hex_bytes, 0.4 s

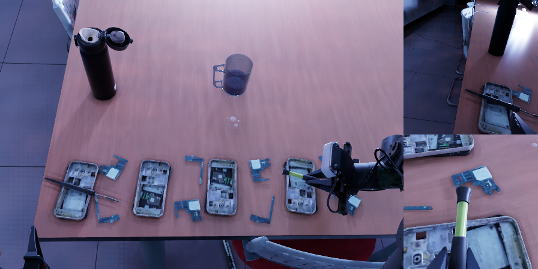R 309 812 376, -77 60 21, 27 1 96, 14. L -313 732 209, -7 13 99, 99 -8 8, 88. Camera 868, 5 86 51, 100 -6 0

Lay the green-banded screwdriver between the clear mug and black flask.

8B686C8FE7947FB858FFF800800800800800800000
